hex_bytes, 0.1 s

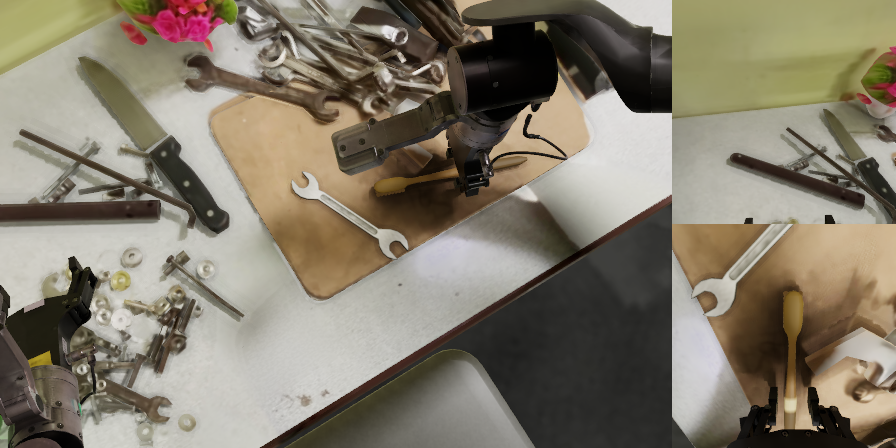R 141 906 302, 0 100 1, -22 -1 98, 29. L -297 826 148, -30 57 76, 92 -3 38, 71. Camera 941, 0 97 25, 100 0 0

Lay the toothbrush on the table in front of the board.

7F48098237FC7F67FB999800800800800800800000
